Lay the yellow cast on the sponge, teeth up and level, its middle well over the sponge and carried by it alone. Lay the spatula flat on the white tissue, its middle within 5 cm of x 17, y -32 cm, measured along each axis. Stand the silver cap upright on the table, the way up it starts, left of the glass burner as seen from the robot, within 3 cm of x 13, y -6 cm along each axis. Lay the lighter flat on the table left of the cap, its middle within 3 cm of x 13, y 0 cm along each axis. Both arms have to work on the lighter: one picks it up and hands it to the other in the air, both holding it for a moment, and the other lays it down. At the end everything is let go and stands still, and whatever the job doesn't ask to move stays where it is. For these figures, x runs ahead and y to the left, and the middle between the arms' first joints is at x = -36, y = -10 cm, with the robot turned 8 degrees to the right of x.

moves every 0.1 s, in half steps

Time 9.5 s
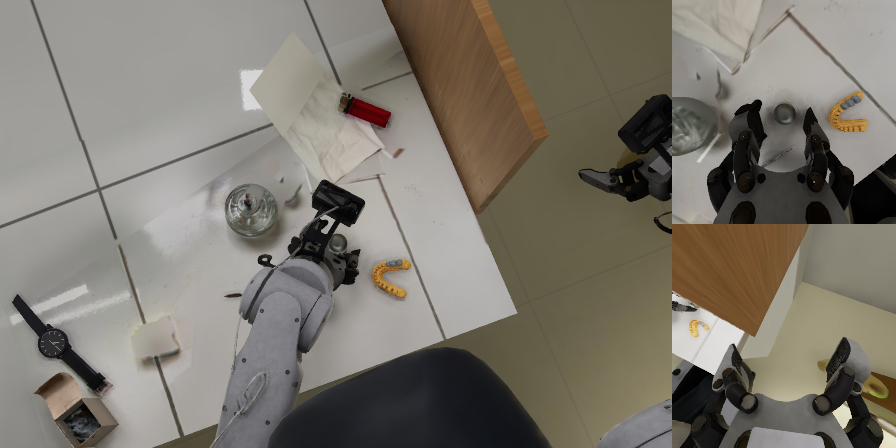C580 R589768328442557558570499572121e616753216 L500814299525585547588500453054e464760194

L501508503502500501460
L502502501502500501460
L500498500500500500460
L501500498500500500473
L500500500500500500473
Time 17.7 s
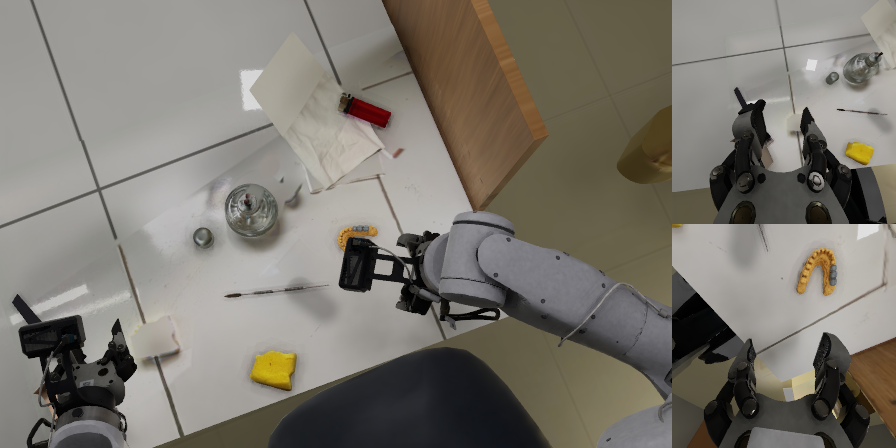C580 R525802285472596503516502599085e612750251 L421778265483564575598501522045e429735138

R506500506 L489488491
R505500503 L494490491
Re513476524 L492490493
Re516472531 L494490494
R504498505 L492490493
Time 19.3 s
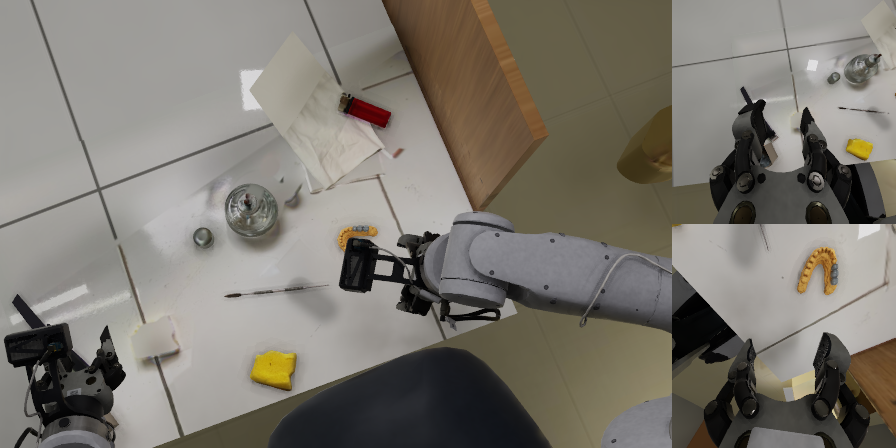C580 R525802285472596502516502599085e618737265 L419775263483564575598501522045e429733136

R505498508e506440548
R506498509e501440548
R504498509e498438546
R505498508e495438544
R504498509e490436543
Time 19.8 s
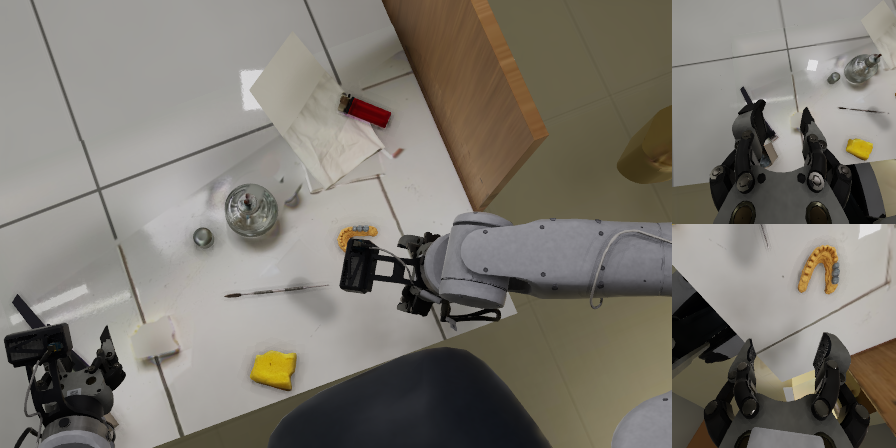C580 R525802285473596502516503599085e617721278 L419775263483564575598501522045e429733136

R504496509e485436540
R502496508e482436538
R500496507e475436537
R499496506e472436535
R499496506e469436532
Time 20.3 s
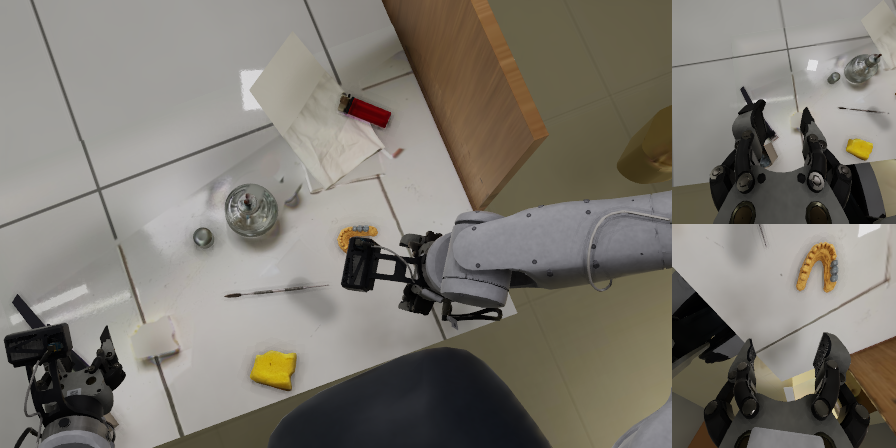C580 R525802285473596502517502599085e613707286 L419775263483564575598501522045e429733136

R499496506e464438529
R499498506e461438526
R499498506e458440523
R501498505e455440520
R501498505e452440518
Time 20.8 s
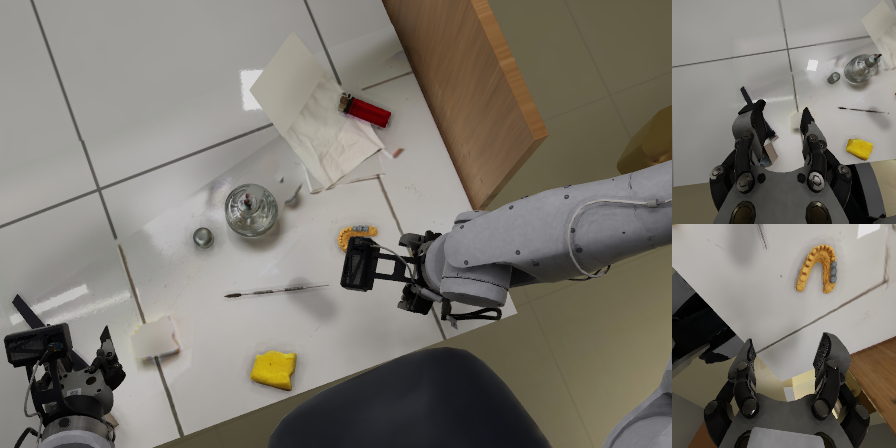C580 R525802285473596502517502599085e602691293 L418775263483564575598501522045e429733136

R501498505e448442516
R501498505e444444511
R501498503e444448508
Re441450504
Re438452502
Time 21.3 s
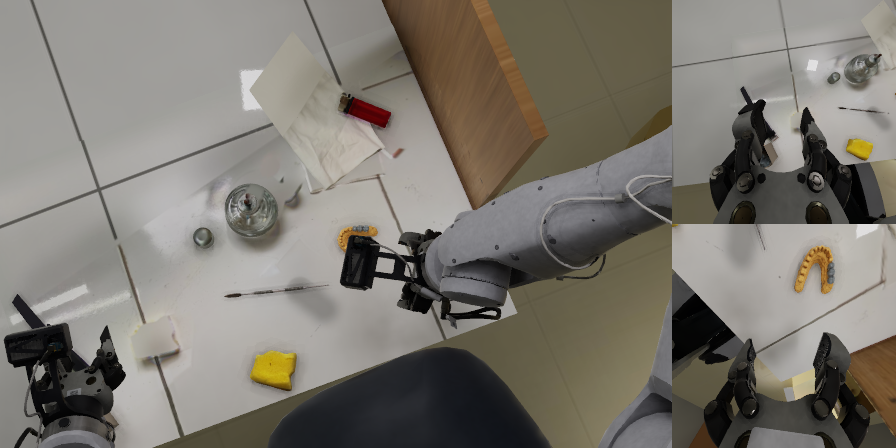C580 R525802286472596503517502598085e588678295 L418775263483564575598501522045e429733136

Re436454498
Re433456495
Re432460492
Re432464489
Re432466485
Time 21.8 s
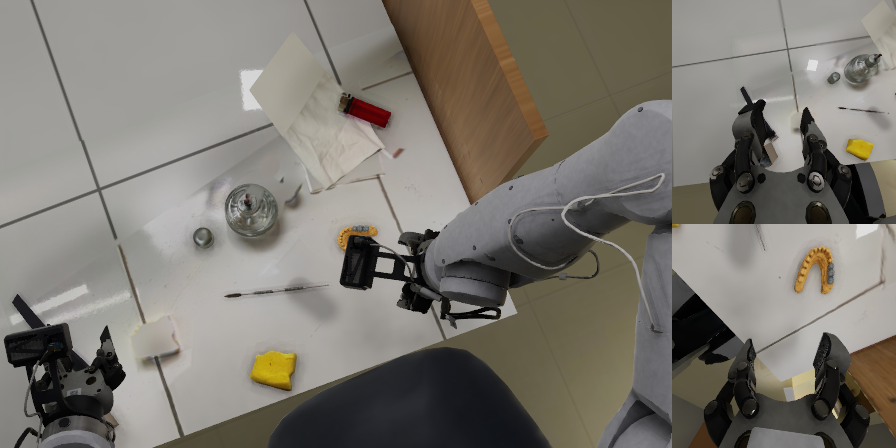C580 R525801286472596503517502598085e573669293 L418775263483564575598501522045e429733136

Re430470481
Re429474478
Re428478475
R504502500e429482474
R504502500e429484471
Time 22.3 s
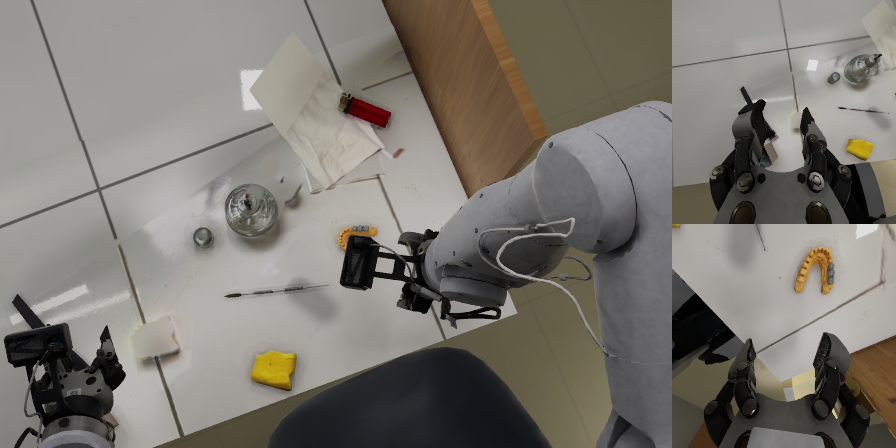C580 R525802286472596503517502598085e557663288 L418775263483564575598501522045e429733136

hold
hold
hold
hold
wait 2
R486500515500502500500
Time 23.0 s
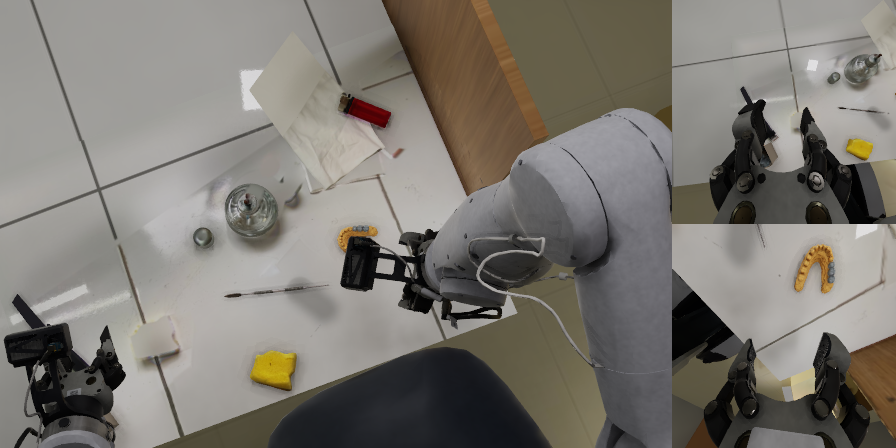C580 R525802286473596503516501599085e552662286 L418775263483564575598501522045e429733136

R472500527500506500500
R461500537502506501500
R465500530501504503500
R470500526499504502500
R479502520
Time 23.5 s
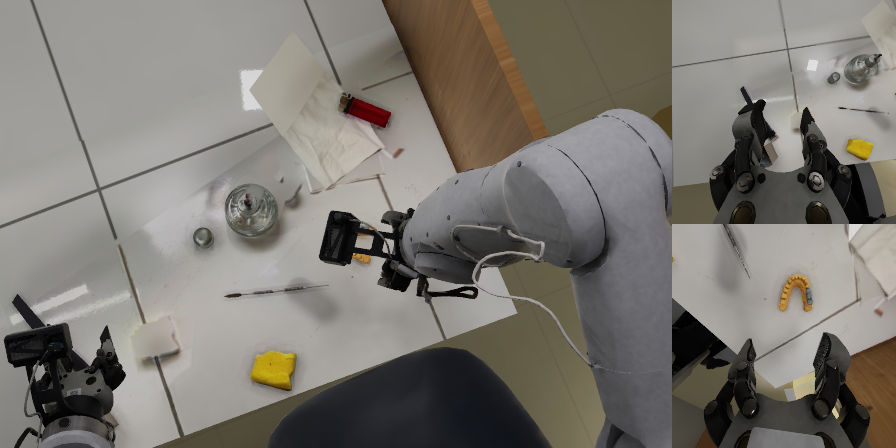C580 R519801293473596504521501598085e551663286 L418775263483564575598501522045e429733136

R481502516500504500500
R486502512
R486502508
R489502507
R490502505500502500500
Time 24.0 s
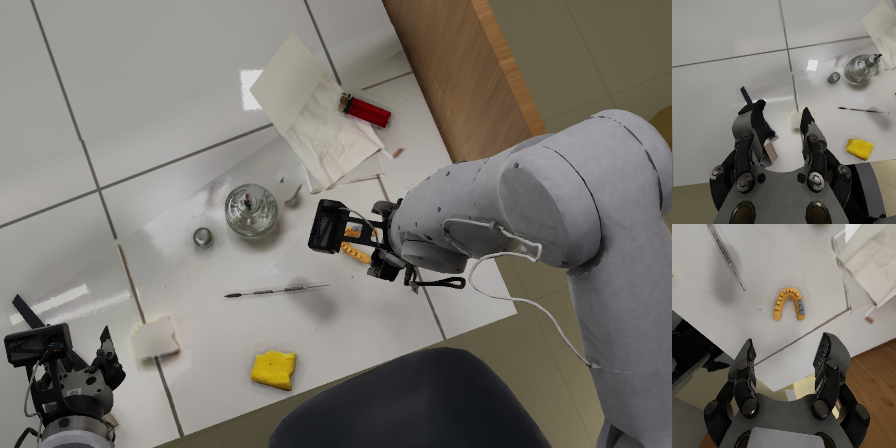C580 R515801297473596505523501597085e550664286 L418775263483564575598501522045e429733136

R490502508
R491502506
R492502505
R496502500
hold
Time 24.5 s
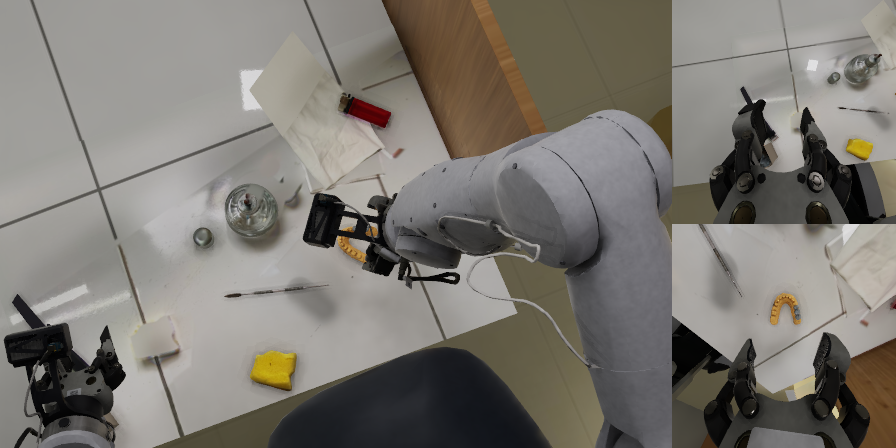C580 R513801299473596506524501597085e550665286 L418775263483564575598501522045e429733136

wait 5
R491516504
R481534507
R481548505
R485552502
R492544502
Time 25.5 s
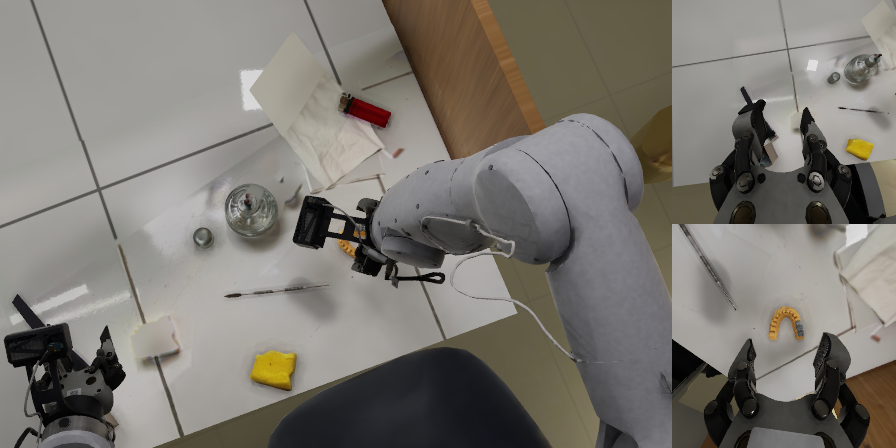C580 R510809300473596505524501597085e547673288 L418775263483564575598501522045e429733136

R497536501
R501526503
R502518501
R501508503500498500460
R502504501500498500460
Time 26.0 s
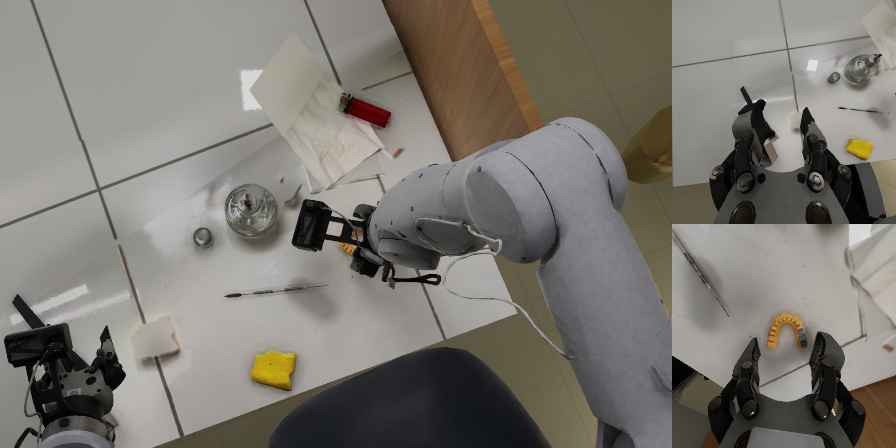C580 R509815300473596505523502597063e546678289 L418775263483564575598501522045e429733136

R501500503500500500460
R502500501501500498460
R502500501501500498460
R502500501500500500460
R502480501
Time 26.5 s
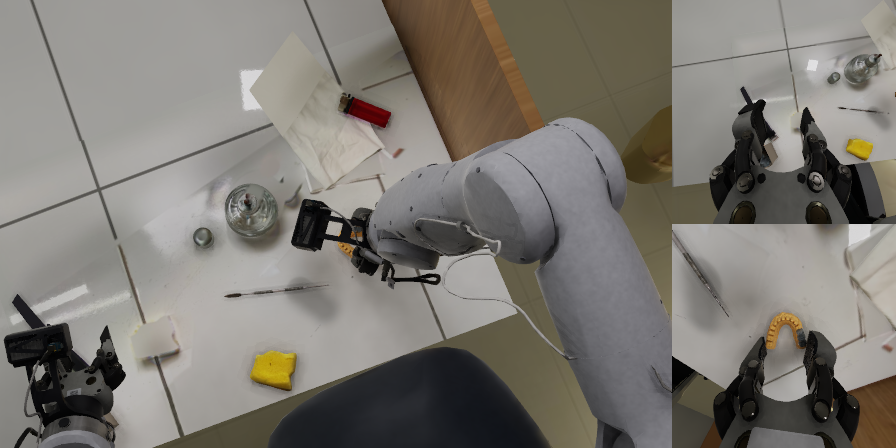C580 R509815300473596505523502597054e546677289 L418775263483564575598501522045e429733136

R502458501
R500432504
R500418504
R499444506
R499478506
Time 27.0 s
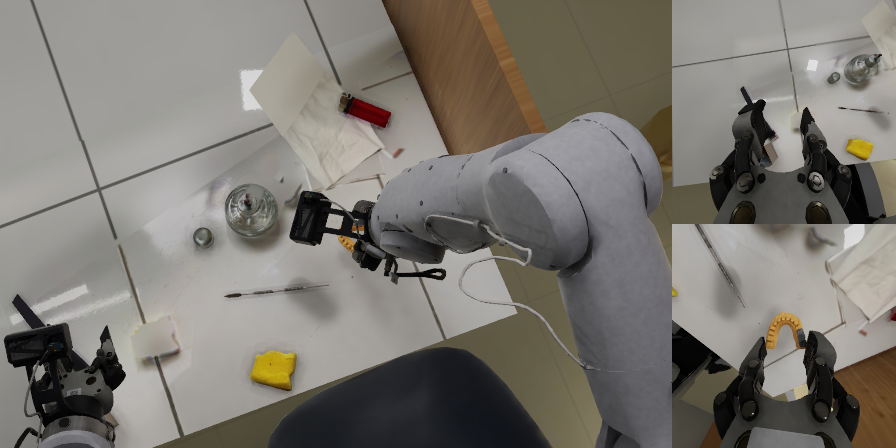C580 R509802300473596505523501597054e548666286 L418775263483564575598501522045e429733136

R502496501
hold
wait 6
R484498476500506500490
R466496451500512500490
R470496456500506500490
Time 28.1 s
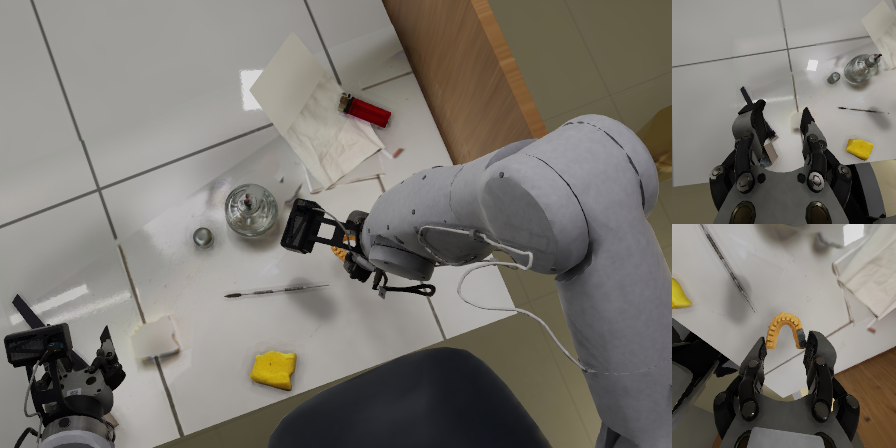C580 R506801296473596507529501596054e547665285 L418775263483564575598501522045e429733136

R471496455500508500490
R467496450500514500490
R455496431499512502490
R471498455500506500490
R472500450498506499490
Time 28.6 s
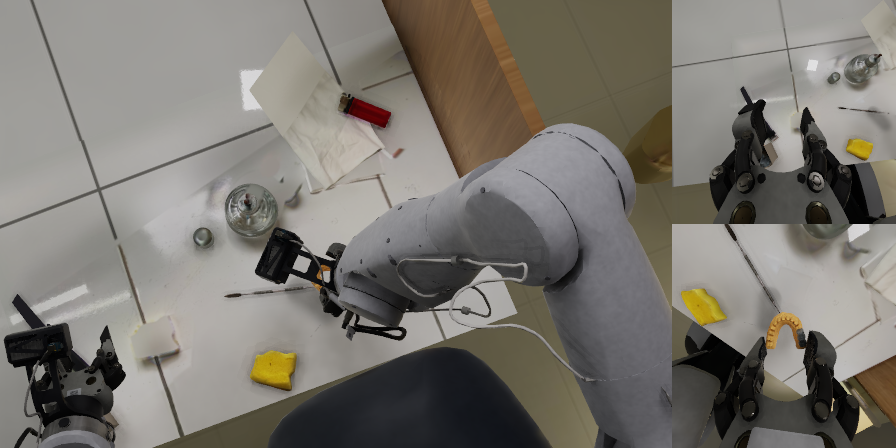C580 R498800284474596510539501592054e543666283 L418775263483564575598501522045e429733136

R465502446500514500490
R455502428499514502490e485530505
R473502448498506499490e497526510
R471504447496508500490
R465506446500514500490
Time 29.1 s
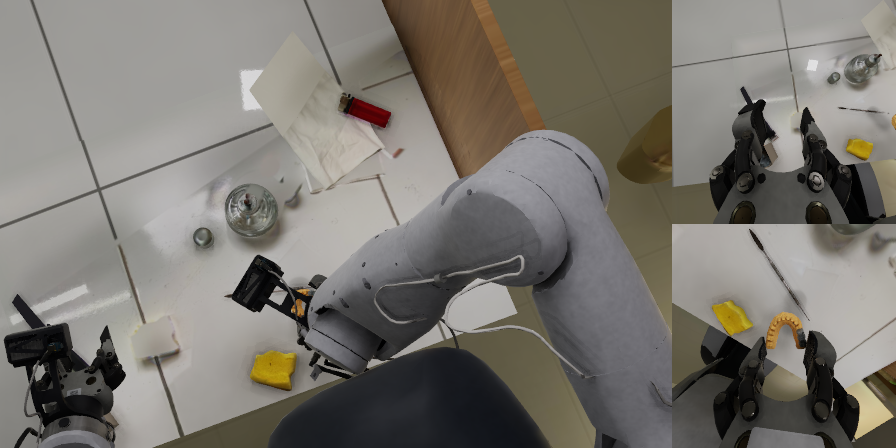C580 R490800272476596514550500587054e540671284 L418775263483564575598501522045e429733136

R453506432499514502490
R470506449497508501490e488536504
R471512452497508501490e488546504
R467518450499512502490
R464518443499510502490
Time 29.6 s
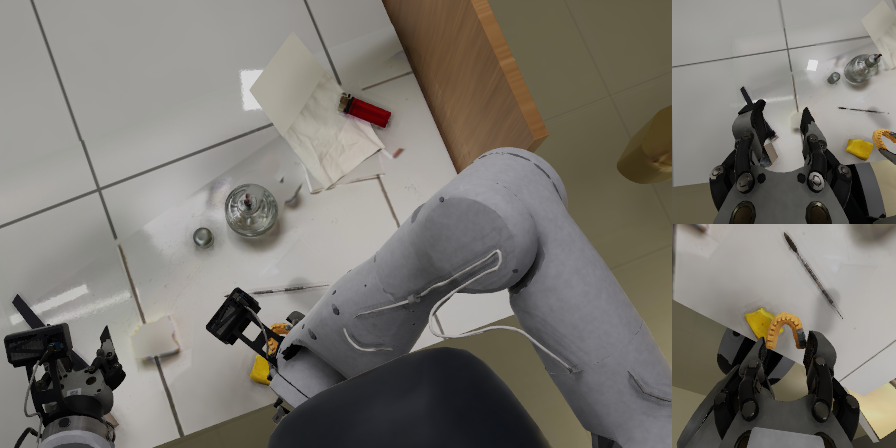C580 R482802260477596516559500581054e535681283 L418775263483564575598501522046e429733136

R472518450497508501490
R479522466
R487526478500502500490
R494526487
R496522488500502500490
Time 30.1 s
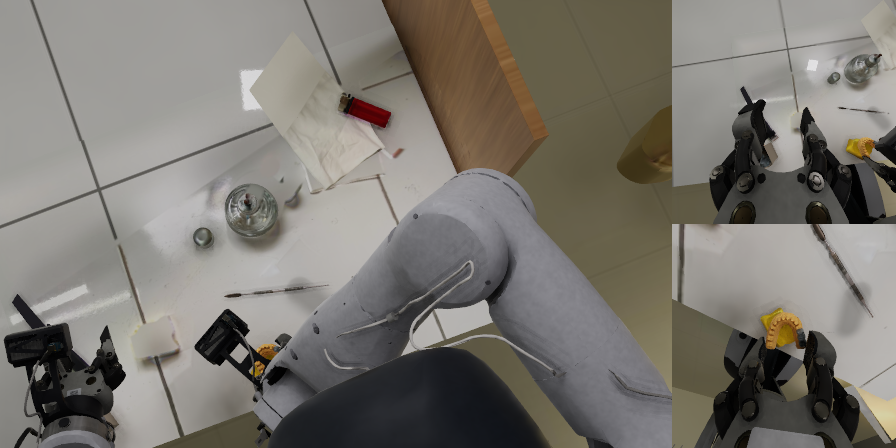C580 R478807254477596516562501579054e530688281 L418775263483564575598501522045e429733136

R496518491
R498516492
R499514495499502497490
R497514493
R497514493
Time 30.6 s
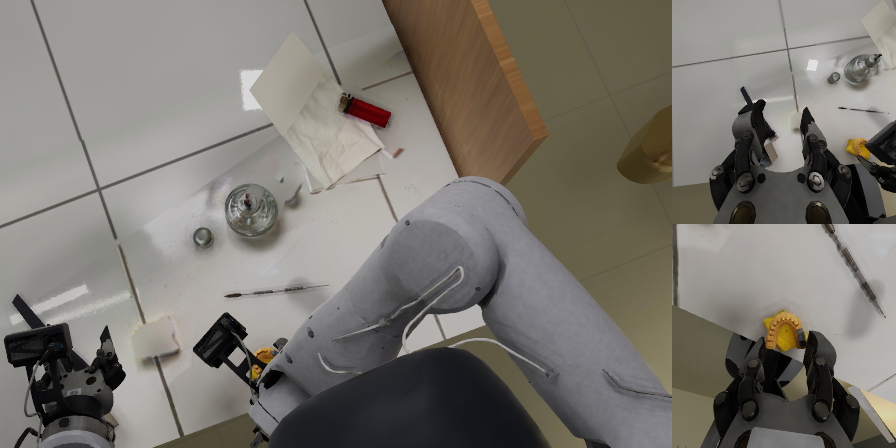C580 R477810252478596516563501578054e529692280 L418775263483564575598501522046e429733136

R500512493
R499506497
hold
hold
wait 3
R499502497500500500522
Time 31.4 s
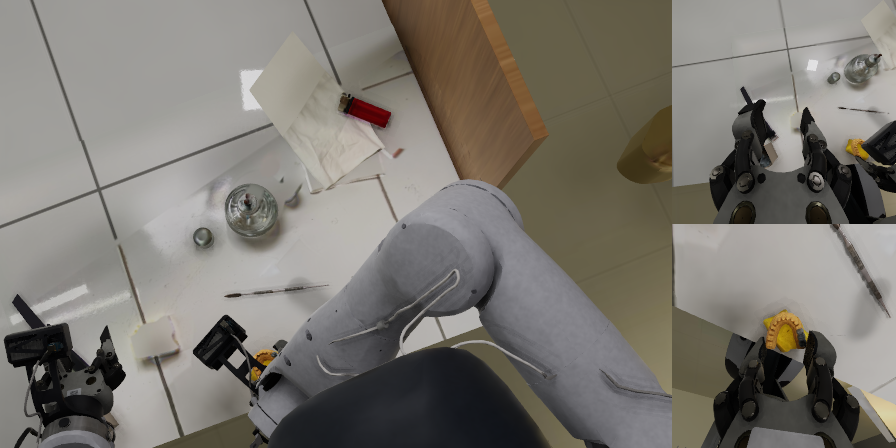C580 R477811252478596516563501578055e528693279 L418775263483564575598501522046e429733136

R501500498502500501522
R500500500502500501518
hold
hold
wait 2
R501476498
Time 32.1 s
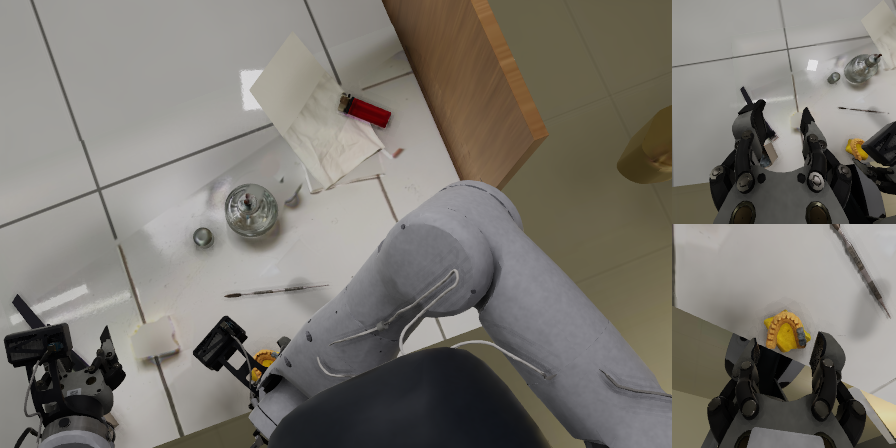C580 R477811252478596517563501578074e528692279 L418775263483564575598501522046e429733136

R501454498
R496436502
R497432505
R497456505
R497482505e501480498
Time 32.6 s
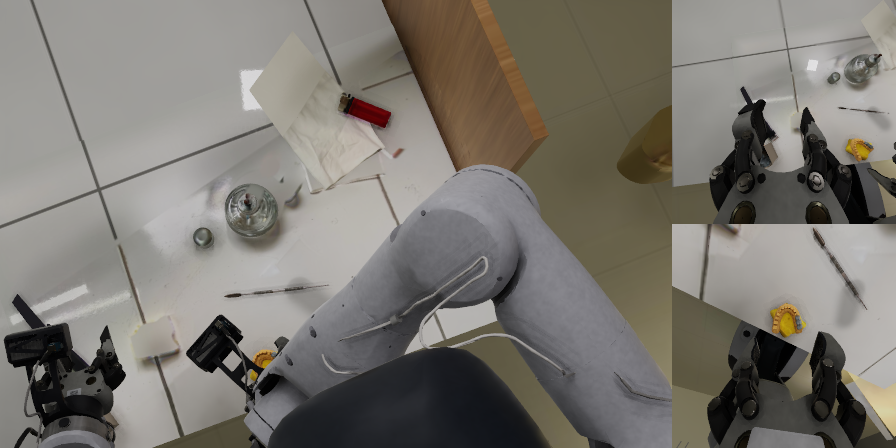C580 R477799251478596517563501578074e531684281 L418775263483564575598501522046e429733136

R501498503e498490496
hold
hold
hold
hold
R509498531501498498479
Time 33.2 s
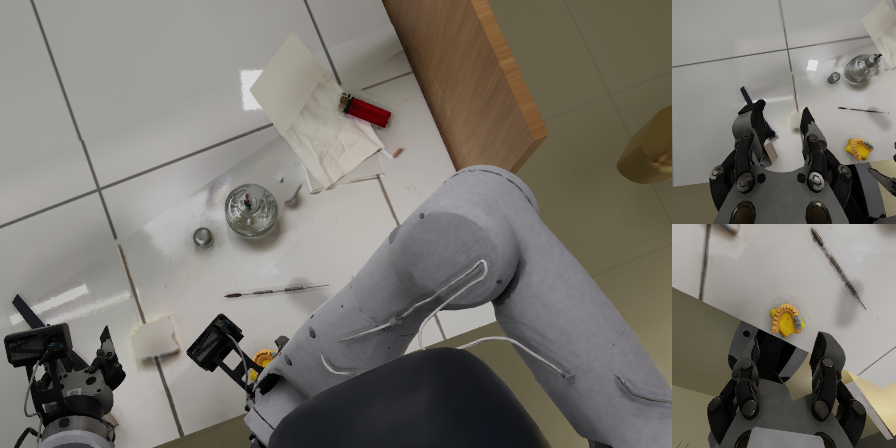C580 R477799252478596516562501578071e531683280 L418775263483564575598501522046e429733136

R518500560501496498479
R513500555503500499487
R514500553502500497500
R518500560501496498500
R521498581504498498500
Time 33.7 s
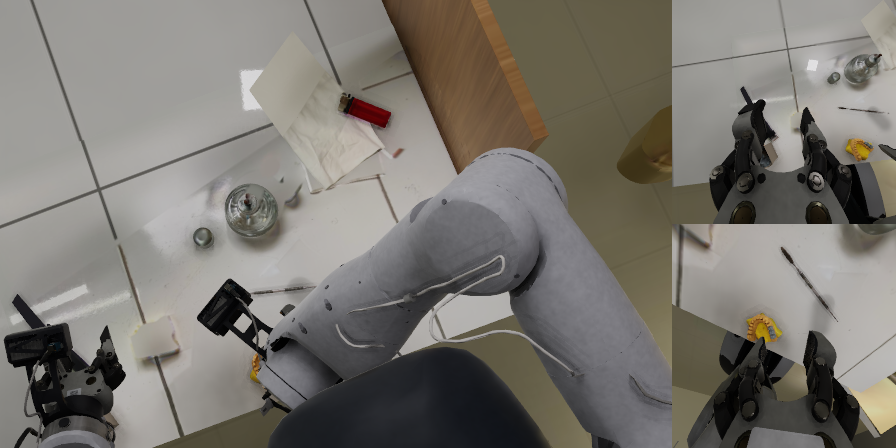C580 R481799265479597516560499580054e535678283 L418775263483564575598501522046e429733136

R524500580504498498500
R520500580504496498500
R521500581504498498500
R513498552
R514498550504500498500
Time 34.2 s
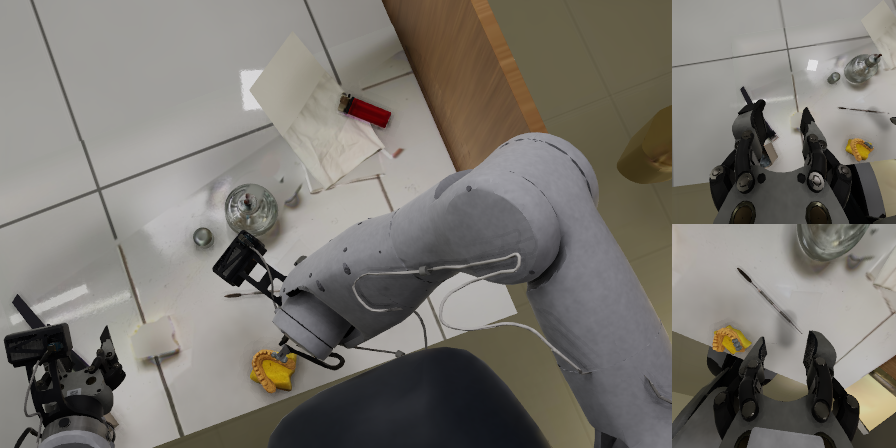C580 R486800281481597517557497582054e540674285 L418775263483564575598501522046e429733136

R517500561502496497500
R520500582504496498500e528498515
R514498553e524502515
R516500547501500498500
R518502555501496498500
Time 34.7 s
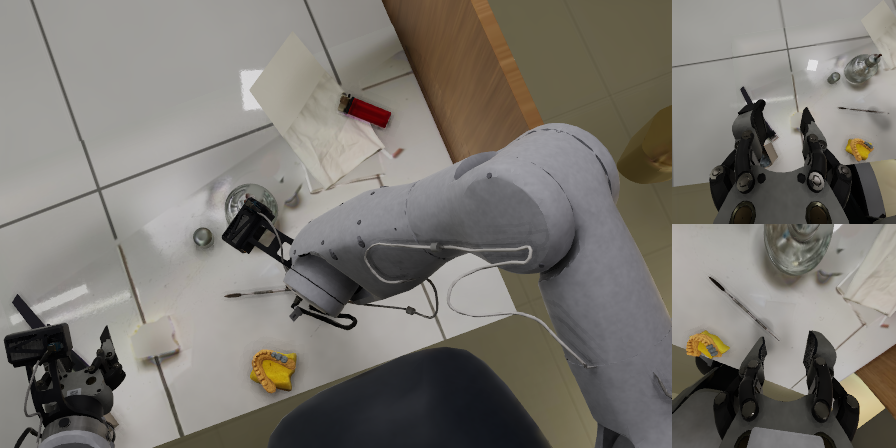C580 R490800294482597518553494584054e543673286 L418775263483564575598501522046e429733136

R522500579504498498500
R514500553
R513500552503500499500
R518500560501496498500
R525502578504496498500
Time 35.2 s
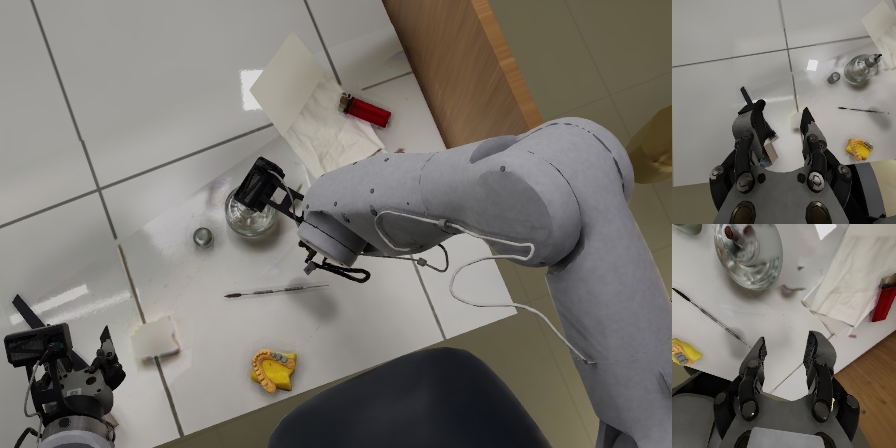C580 R494800309483597519550492586054e546673288 L418775263483564575598501522046e429733136

R515502549
R517502545502500497500
R518504555502496497500
R523502577
R518502548
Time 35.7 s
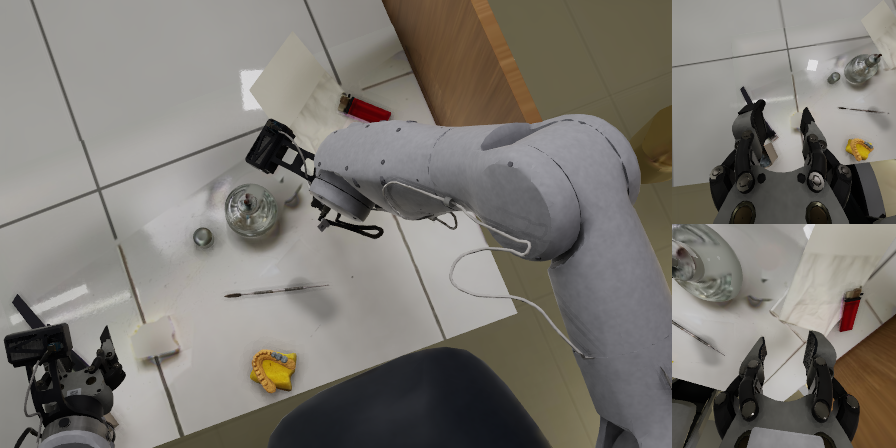C580 R498800323484596521548489587054e548675289 L418775263483564575598501522046e429733136

R518502548501498498500
R519504558502494497500
R525504578505498496500
R516504547
R517504545503498499500
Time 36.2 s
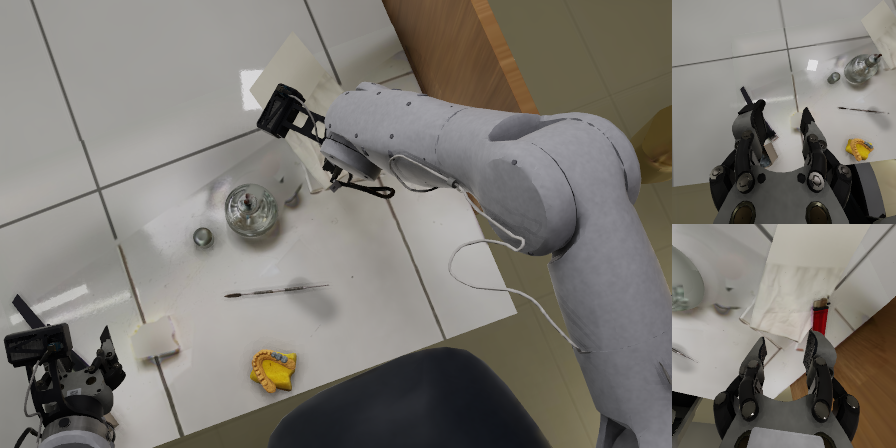C580 R501800336485596522545487588054e549678291 L418775263483564575598501522046e429733136

R517504553
R524504564502498497500
R519504549
R515504537503498499500
R514504532
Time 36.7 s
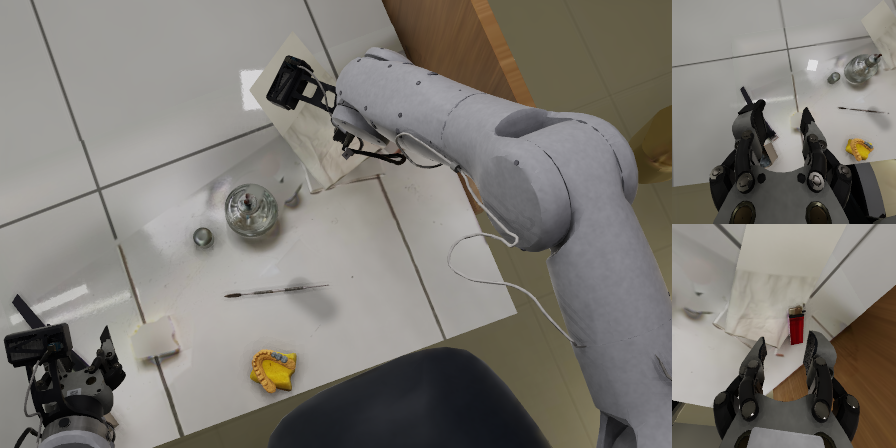C580 R504801347485596523542485590054e550683292 L418775263483564575598501522046e429733136

R511504528
R510502522
R508502517501500498500
R508504514
R506504513
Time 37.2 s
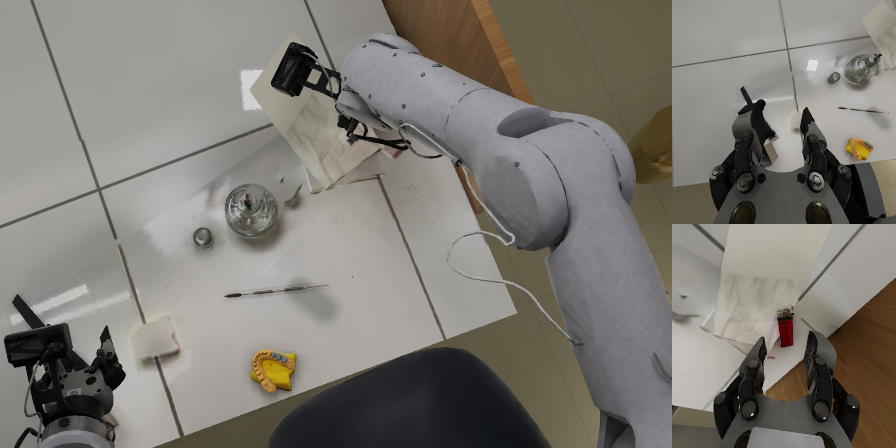C580 R506801352485596523542485590054e550685292 L418775263483564575598501522046e429733136

R507504511501498498500
R509502512
R505502510
R505502508
R505504503
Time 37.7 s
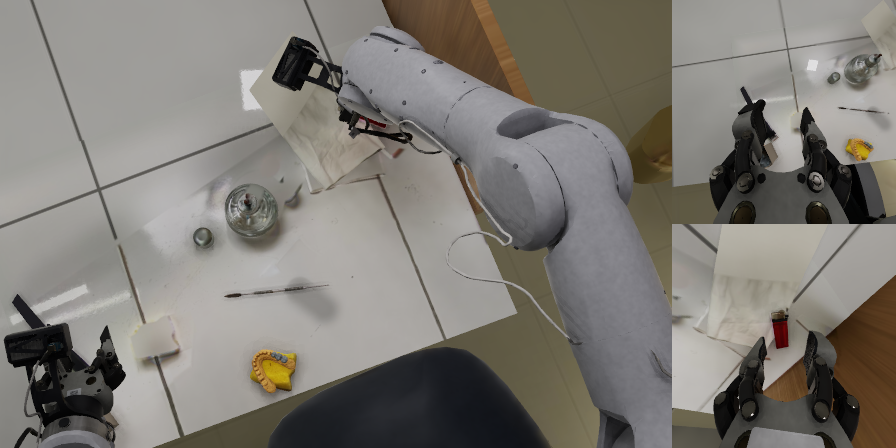C580 R506801355486596524541484590054e550687293 L418775263483564575598501522046e429733136

R504504500
R504502500
R504502500
R504502500
R504502500
R504502500
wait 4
R496518500
R492536502498496499500
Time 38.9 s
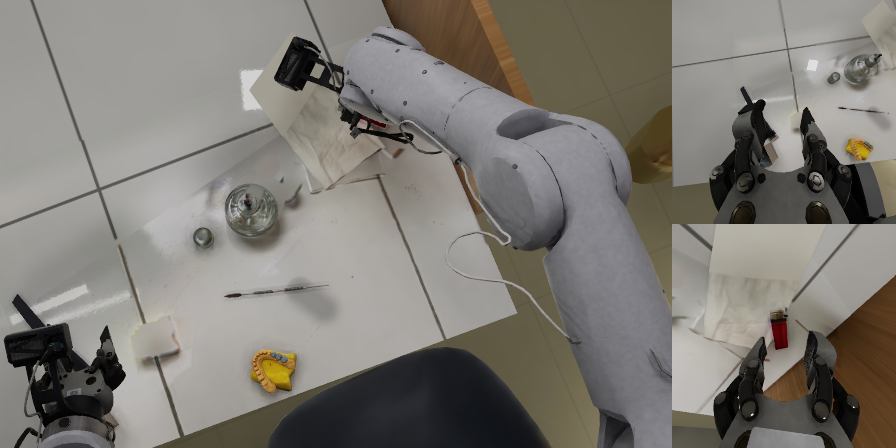C580 R507803355486596523541484590054e550689293 L418775263483564575598501522046e429733136

R490550501
R490552501
R493544500
R494534499
R496522500
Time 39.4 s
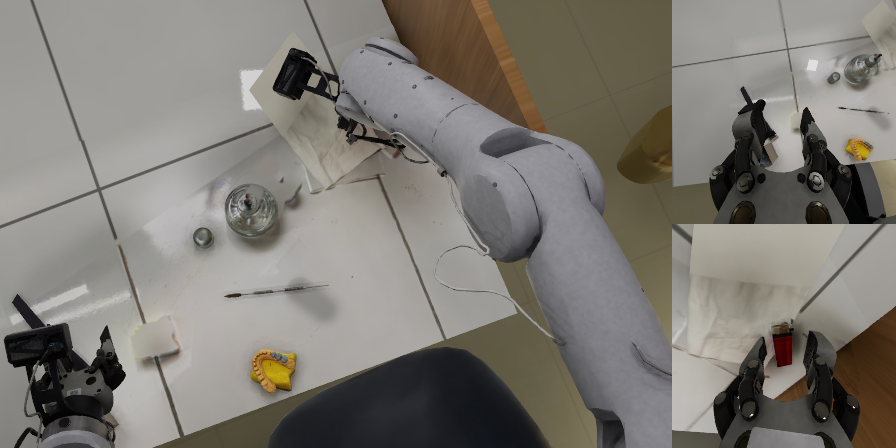C580 R506813355486596523540484591054e548701292 L418775263483564575598501522046e429733136

R496518500
R496508500500500500460
R496502500502500501460
R498502496500500500460
R497500498500498500475
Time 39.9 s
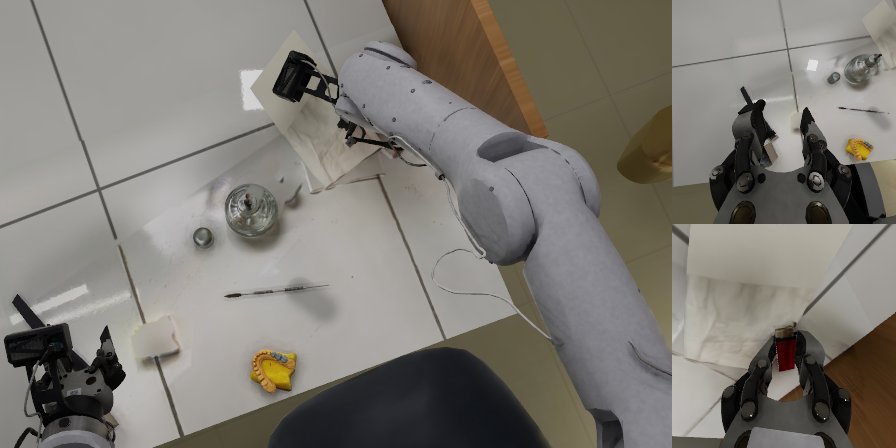C580 R505815355486596523539484590026e548702291 L418775263483564575598501522046e429733136

R498500499500498500475
R498500499500500500475
R497478498
R497456498
R495428504
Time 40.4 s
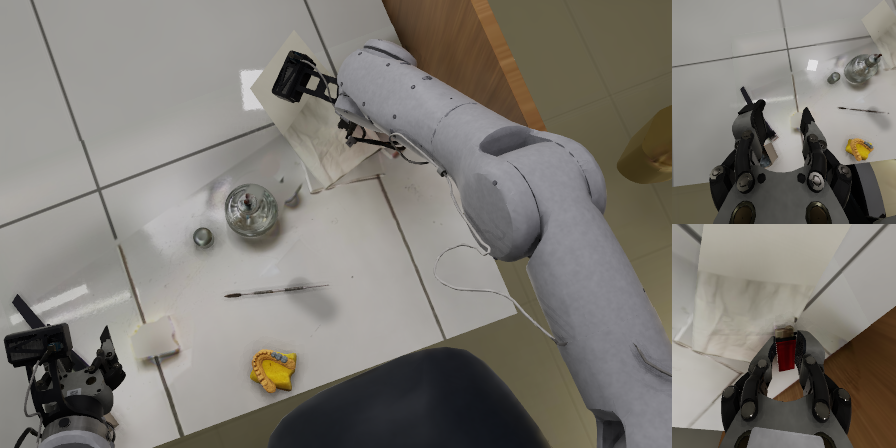C580 R506810354487597522539484591026e548698292 L418775263483564575598501522046e429733136

R496414507
R496442507
R496474507
R497496501
hold
R497496501
R497496501
R497498501
R497496501
R497496501
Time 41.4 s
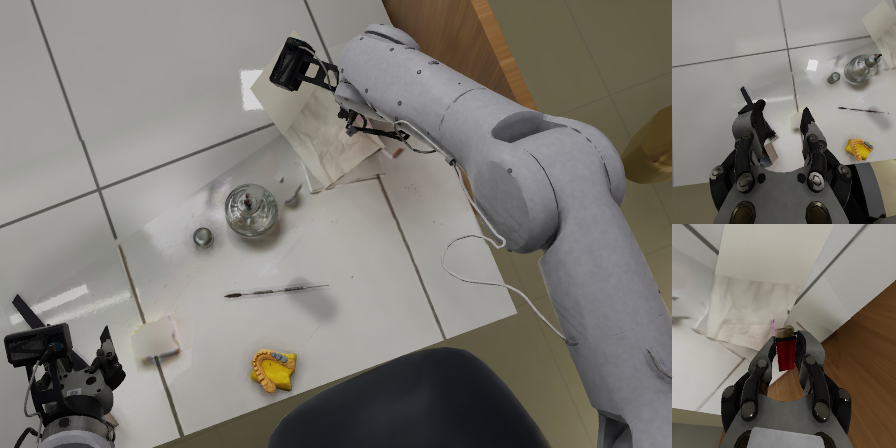C580 R506802355486596523539484591026e549689292 L418775263483564575598501522046e429733136

R496496502
R496496502
R496496502
R496496502
R496496502
R496496502
R496496502
R496496502
R496496502
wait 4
R484484481497508501490 L511502502502498501508
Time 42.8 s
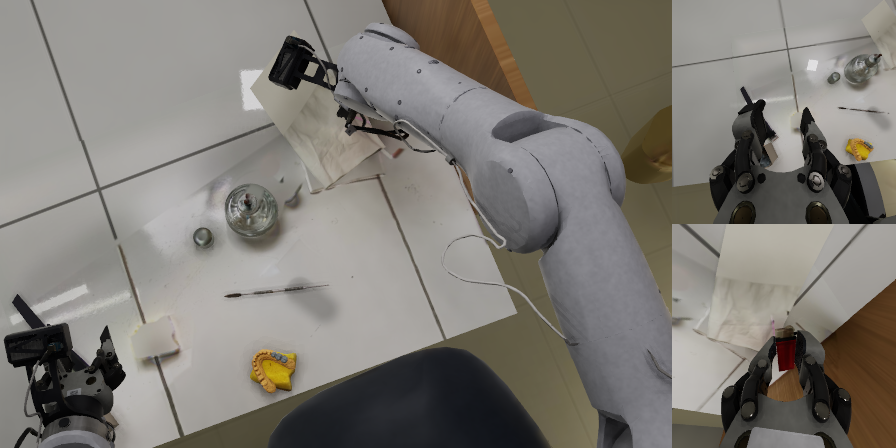C580 R505801355487596523541484590026e549688292 L419775263482564575598501522047e430733136

R469470462496514500490 L521502504502498501508
R456460450496516500490 L532502505501500498505
R454460449496518500490 L529502506
R456462450496516500490 L526502507
R456466450494516499490 L529502506503500499500
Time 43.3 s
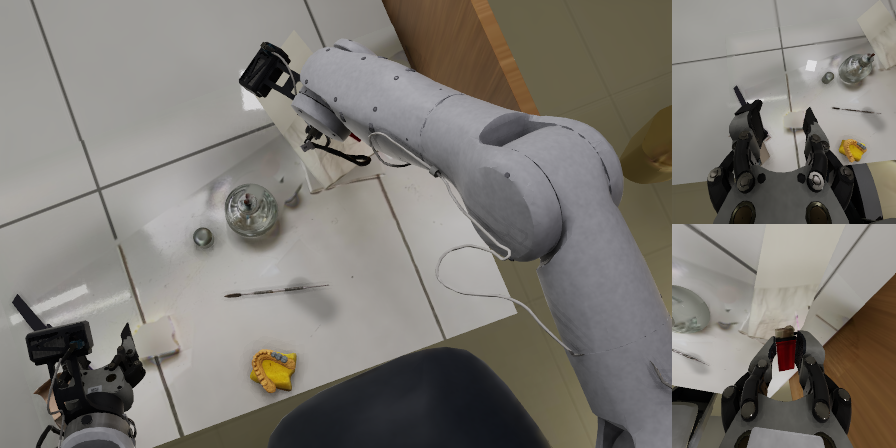C580 R496792344491597521555488582026e545680289 L425776264482563575597501523053e431735137

R455468447494518499490 L533502508
R456470450496516500490 L534504506
R455474447496516500490 L535502507503500499500
R455478447496520500490 L539502509
R456482450495516501490 L537504508
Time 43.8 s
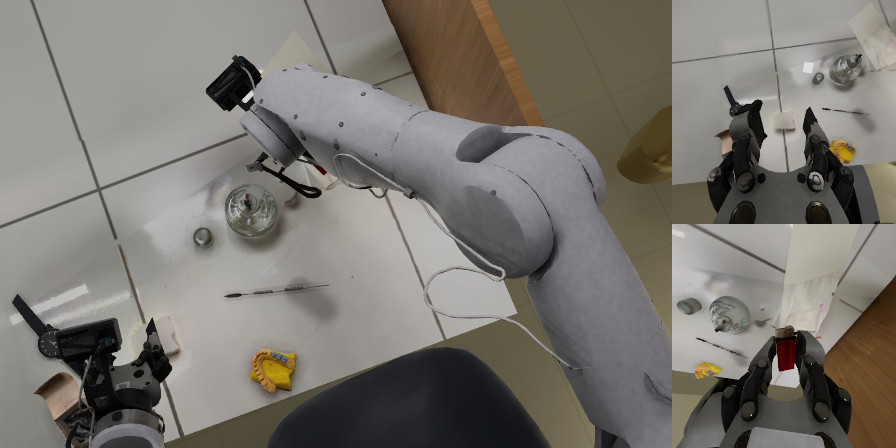C580 R485785331495598518569491572026e540676286 L433777265481562576597501523053e433738139

R457486448495516501490 L537502508503500499500
R456488445494520499490 L539504509
R457490451495516501490 L537504508
R455496451496516502490e487514494 L534502509503500499500
R456500445495520501490e484522495 L536504510
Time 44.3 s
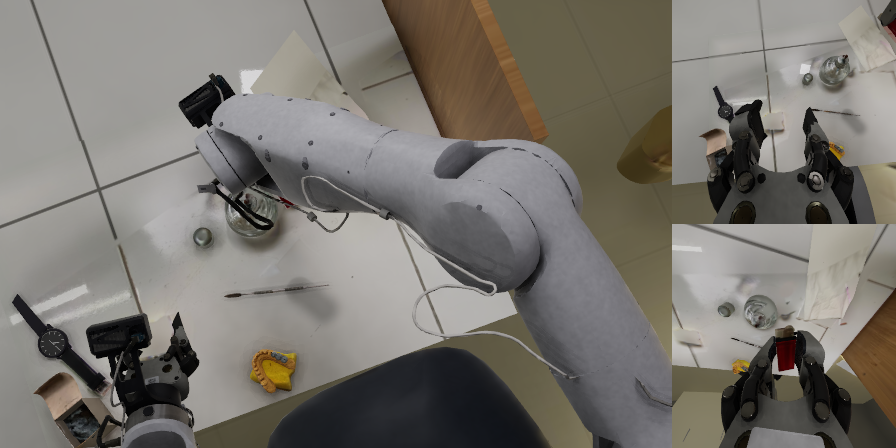C580 R475782320497599515581494558026e536677283 L441777267480560577597501524053e436741141

R457504444492518502490 L534504509
R458508446495518501490 L534504509502500501500
R456512445495520501490 L536504510e527518509
R458514446495516501490 L535506507e525516508
R458518449495516501490 L533506511501500498500
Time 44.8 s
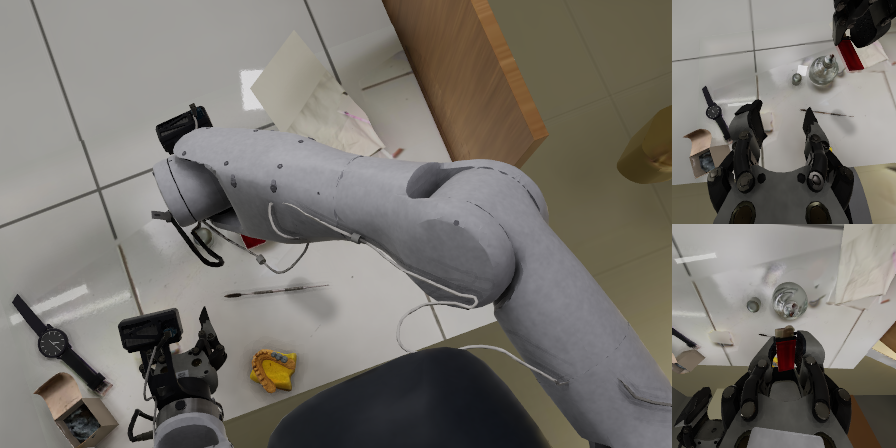C580 R465783307498599510590498543026e530682280 L449779269480559578597501524053e440746144

R457520448493518503490 L532506513
R459522447493516503490 L532506513503500499500
R476514469497508501490 L519502507
R481512474497508501490 L515502507
R481512474497510501490 L515502509
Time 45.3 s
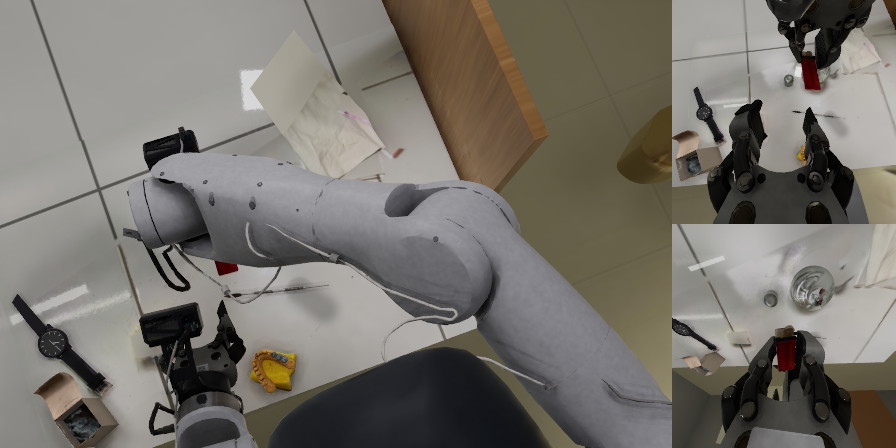C580 R458786299497600507595500532026e526687277 L455780272480558579597501524053e443748146

R480514471497508501490 L518502509
R484512476499506502490 L515502507
R488510481499506502490 L510502506
R492508486 L507502504
R496506491 L508502507
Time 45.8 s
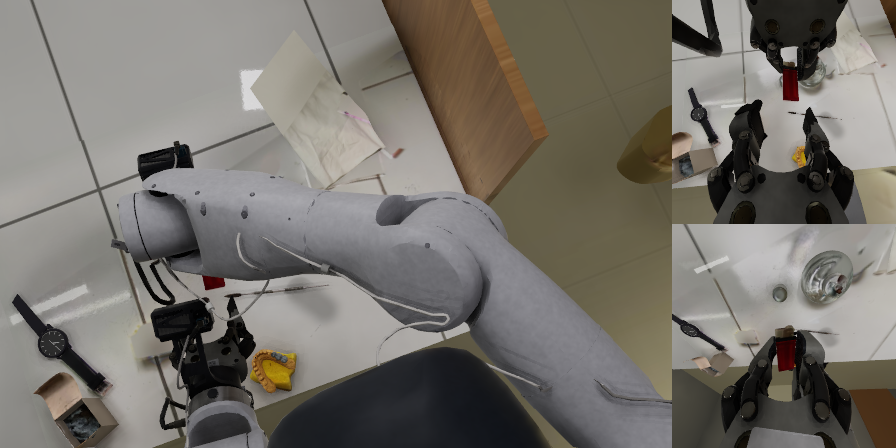C580 R454788295496600506596502527026e524690275 L457780273480558579597501524053e445750148

R500504496 L509502508
R501502498 L509502508
R502504497 L509502508
R501504498 L509502508
L506500506
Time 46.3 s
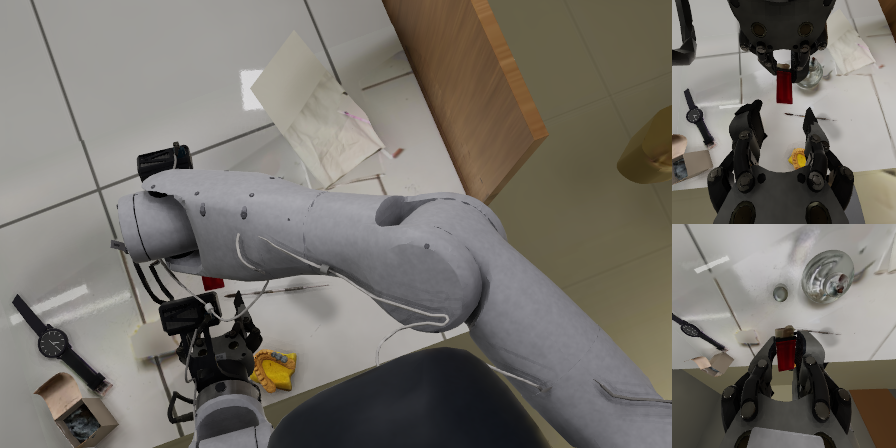C580 R454788295496600506596502527026e524690275 L459781275480558579597501524053e446752150

R502502497 L502500504
R502502497
Re494496494
hold
hold
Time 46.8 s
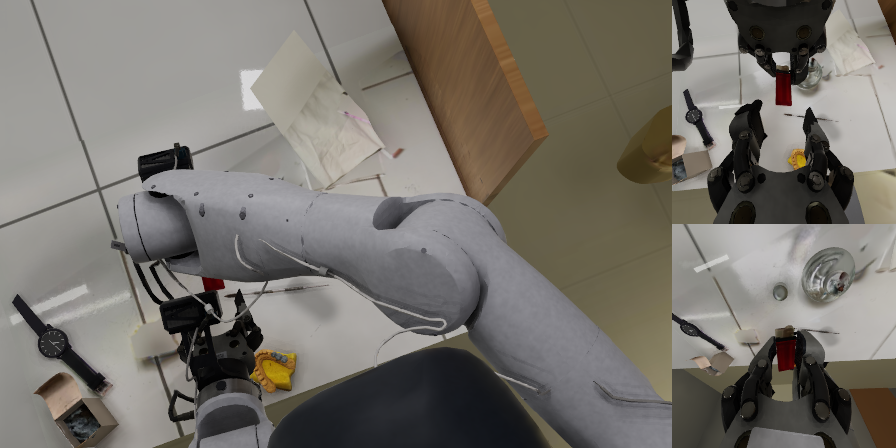C580 R454788294496600506596502527026e524690275 L460781275480558579597501524053e447752151

hold
hold
L497510512
L494518525
L492518528
L493512519
